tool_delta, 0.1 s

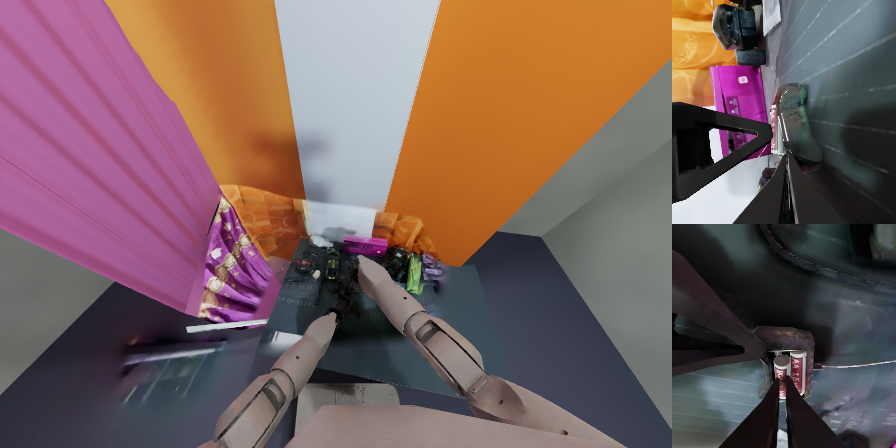R 108 945 409, 1 100 0, -5 0 100, 5. L 77 959 381, 50 35 79, -18 94 -29, 2. Base. Camera 994, 0 75 66, 100 0 0

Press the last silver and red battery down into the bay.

R500496507500501499501 L500512497496500500501 B500500500
